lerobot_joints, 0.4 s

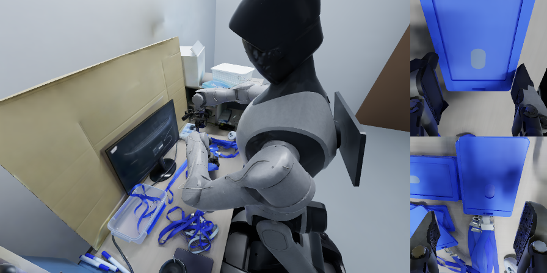R joints -20 -37 17 -52 -7 -3 74, 466 -458 81, 1 10 -99, 2 -99 -10, 76. L joints 37 -94 -17 -71 31 -11 -77, 268 -152 77, -24 -32 -92, -93 -20 31, 64. Camera 72 552 856, 26 -75 -61, -94 -33 0
{"right_j1.pos": -19.9, "right_j2.pos": -37.5, "right_j3.pos": 17.4, "right_j4.pos": -52.0, "right_j5.pos": -6.6, "right_j6.pos": -2.6, "right_j7.pos": 74.1, "right_grip.pos": 63, "left_j1.pos": 37.0, "left_j2.pos": -94.4, "left_j3.pos": -17.0, "left_j4.pos": -70.7, "left_j5.pos": 31.3, "left_j6.pos": -11.2, "left_j7.pos": -76.5, "left_grip.pos": 53}

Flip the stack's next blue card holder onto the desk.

{"right_j1.pos": -20.2, "right_j2.pos": -44.5, "right_j3.pos": 14.3, "right_j4.pos": -42.9, "right_j5.pos": -11.3, "right_j6.pos": -2.8, "right_j7.pos": 70.5, "right_grip.pos": 63, "left_j1.pos": 30.3, "left_j2.pos": -106.6, "left_j3.pos": -0.4, "left_j4.pos": -60.0, "left_j5.pos": 38.0, "left_j6.pos": -9.8, "left_j7.pos": -77.8, "left_grip.pos": 48}
